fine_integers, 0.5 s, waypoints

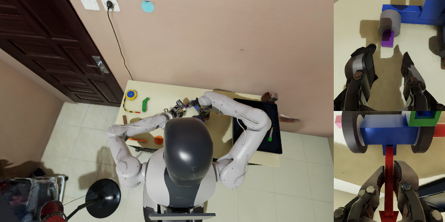R 384 -223 97, -16 -9 -98, 54 -84 -1, 12. L 462 -65 66, 56 -64 -52, -77 -64 -5, 36. Camera 26 56 1227, 34 1 -94, -1 -100 -1
38447,-22271,9681,29661,8698,-2800,1205,46152,-6463,6620,22042,-10778,12703,3640

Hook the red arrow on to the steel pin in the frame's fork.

38330,-22359,8622,29704,8607,-2673,0,46166,-6447,6601,22046,-10791,12673,3650
